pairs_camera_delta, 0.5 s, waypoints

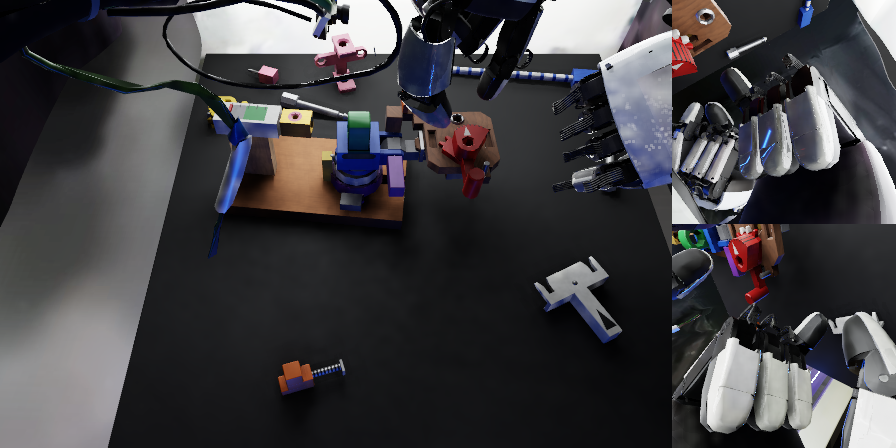R 223 -38 465, 0 69 72, 99 -12 11, 14, tips 40 92 66, 43 52 70, 23 74 4, 38 72 -9, 49 71 -26. L 111 -109 487, 35 86 36, 82 -47 32, 38, tips 33 -104 75, 34 -40 77, 17 -76 7, 31 -76 -4, 42 -80 -24. Camera 463, -3 -56 -83

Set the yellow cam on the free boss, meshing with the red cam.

R: position x=+0 y=+0 z=+0 rotation rx=+0.0 ry=+0.1 rz=+0.0 grip=+5 thumb thumb_x=+0 thumb_y=+0 thumb_z=+0 index index_x=+0 index_y=+0 index_z=+0 | L: position x=-36 y=-36 z=+2 rotation rx=+0.6 ry=-7.4 rz=-3.8 grip=+13 thumb thumb_x=+0 thumb_y=-3 thumb_z=+1 index index_x=+0 index_y=+3 index_z=+1
